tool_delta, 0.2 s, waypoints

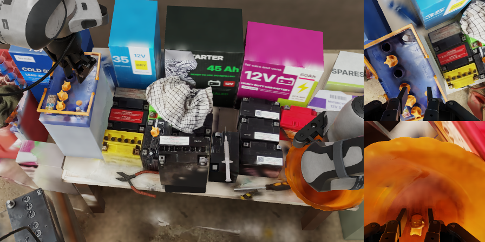R 362 1027 413, 0 100 0, 78 0 63, 36. L -260 785 577, -4 100 0, 87 3 -48, 34. Camera 1049, -1 87 49, 100 1 0

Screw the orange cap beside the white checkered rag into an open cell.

R501501503500500500501 L502551494498500491500
